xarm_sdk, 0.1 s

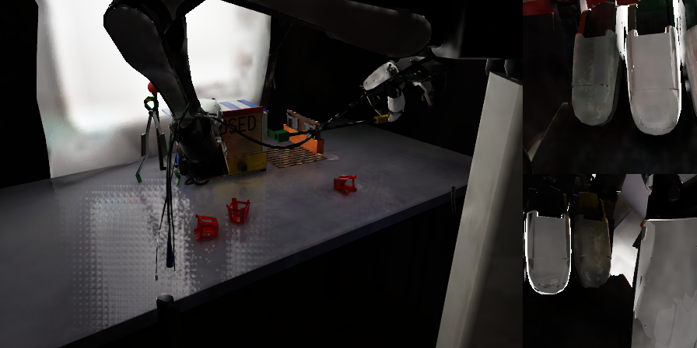R 403 -378 109, 15 8 -99, -98 18 -13, 14, tips 41 90 66, 42 50 71, 27 74 5, 41 73 -7, 56 69 -19. L 480 127 103, 21 -78 -59, 74 -26 62, 30, tips 34 -101 74, 36 -45 77, 19 -74 13, 33 -75 -2, 47 -74 -14. Camera -288 583 412, 73 -56 -38, -61 -79 0
right.set_servo_cartesian([403.4, -377.8, 109.3, -172.5, 6.2, -99.6])
right.set_gripper_position(122)
right.move_thumb(41.2, 90.4, 66.2)
right.move_index(42.4, 49.7, 70.9)
right.move_middle(27.0, 73.9, 4.6)
right.move_ring(41.3, 72.6, -7.1)
right.move_little(56.3, 69.0, -18.9)
left.set_servo_cartesian([479.7, 127.3, 103.0, 133.5, 31.3, 41.5])
left.set_gripper_position(269)
left.move_thumb(34.2, -100.5, 73.6)
left.move_index(36.5, -45.0, 76.6)
left.move_middle(19.2, -73.9, 13.0)
left.move_ring(32.6, -75.1, -2.5)
left.move_little(46.8, -74.4, -14.4)

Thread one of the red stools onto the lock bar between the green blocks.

right.set_servo_cartesian([404.4, -370.3, 109.3, -172.3, 6.6, -99.7])
right.set_gripper_position(0)
right.move_thumb(41.2, 90.6, 66.2)
left.set_servo_cartesian([479.8, 127.2, 103.2, 133.5, 31.2, 41.6])
left.set_gripper_position(0)
left.move_thumb(34.2, -100.7, 73.6)
left.move_index(36.5, -44.9, 76.6)
